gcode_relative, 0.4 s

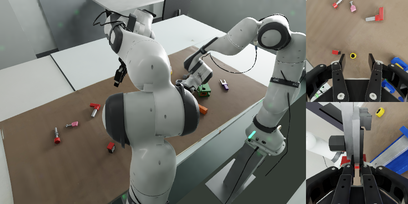R 360 2 87, -22 96 -18, 60 -1 -80, 10. L 505 230 289, 11 41 -90, 65 -72 -26, 52. Camera -175 522 868, 57 -42 -70, -59 -81 0

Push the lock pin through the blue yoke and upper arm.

T1 G91 G1 X0.7 Y0.1 Z0.4 A0.0 B0.0 C-0.2 S0.0
T2 G91 G1 X15.7 Y26.7 Z-35.4 A4.1 B-4.9 C1.8 S52.2
